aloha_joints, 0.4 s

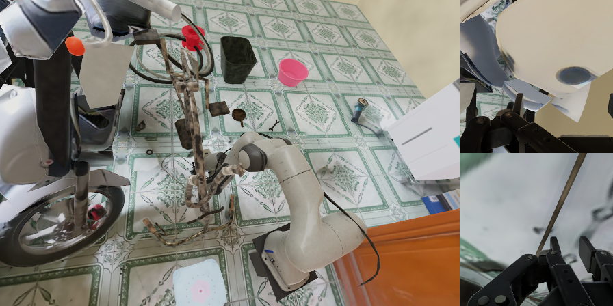R joints 0 85 9 -93 -28 200 -19, 581 -201 15, 33 31 -89, -72 70 -2, 27. L joints 0 -34 38 -115 3 108 38, 357 734 829, 46 -1 -89, 3 100 0, 87. Camera 81 -3 1218, 39 -34 -86, -37 -91 19
[0.008, -0.595, 0.667, -2.005, 0.048, 1.893, 0.660, 1.00, 0.003, 1.475, 0.157, -1.620, -0.489, 3.488, -0.337, 0.31]

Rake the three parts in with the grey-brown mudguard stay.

[0.008, -0.595, 0.667, -2.005, 0.048, 1.893, 0.660, 1.00, -0.004, 1.507, 0.164, -1.574, -0.476, 3.434, -0.319, 0.30]
